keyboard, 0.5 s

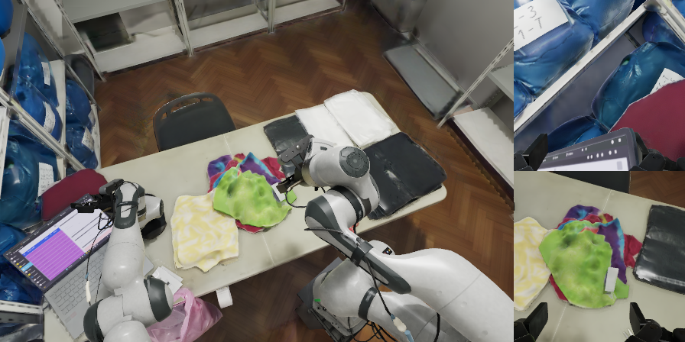R 111 824 446, -28 89 37, 78 -2 62, 89. L -731 1074 474, -99 3 10, 9 69 72, 89. Camera 1217, 0 87 50, 100 0 0

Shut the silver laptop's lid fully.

L> d9 r22 s21 k2 q4 x1
